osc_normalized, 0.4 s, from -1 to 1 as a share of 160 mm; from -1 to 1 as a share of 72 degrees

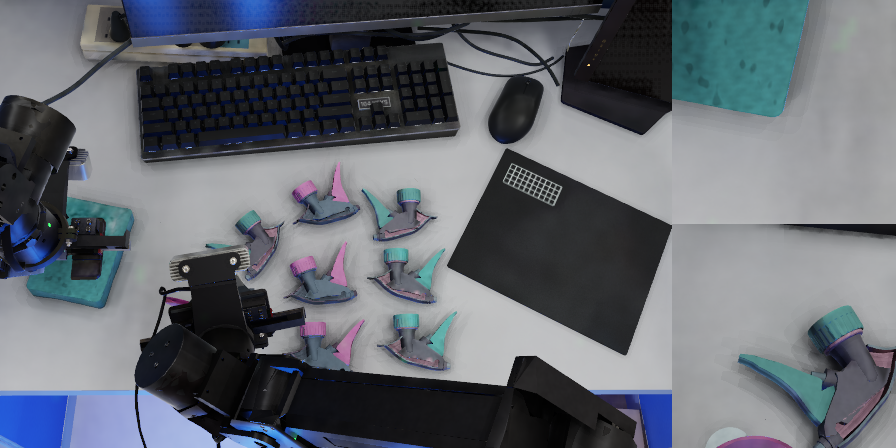R 288 51 94, 85 11 -52, 18 -98 7, 31. L 294 211 147, 13 -3 -99, -2 -100 3, 44. Camera -8 -12 870, 43 -8 -90, -3 -100 7

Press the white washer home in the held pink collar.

[-0.054, -0.027, -0.069, -0.085, 0.266, -0.094, 0.60, -0.159, 0.182, -0.080, -0.036, -0.339, -0.059, -0.01]
